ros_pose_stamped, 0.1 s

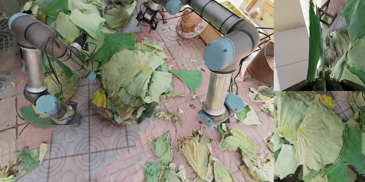R 527 -33 469, -3 32 -95, 43 86 27, 87. L 600 409 386, 97 -20 -15, -9 26 -96, 6. Camera -286 17 1196, 42 0 -91, -1 -100 -1
right_pose: {position: {x: 0.5270, y: -0.0325, z: 0.4689}, orientation: {x: -0.214, y: -0.964, z: -0.153, w: 0.047}}
right_gripper: {position: 0.0872}
left_pose: {position: {x: 0.5996, y: 0.4089, z: 0.3857}, orientation: {x: -0.405, y: 0.640, z: -0.454, w: 0.469}}
left_gripper: {position: 0.0058}

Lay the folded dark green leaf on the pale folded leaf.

right_pose: {position: {x: 0.5270, y: -0.0325, z: 0.4689}, orientation: {x: -0.214, y: -0.964, z: -0.152, w: 0.048}}
right_gripper: {position: 0.0873}
left_pose: {position: {x: 0.6607, y: 0.5166, z: 0.3951}, orientation: {x: -0.449, y: 0.603, z: -0.429, w: 0.500}}
left_gripper: {position: 0.0000}
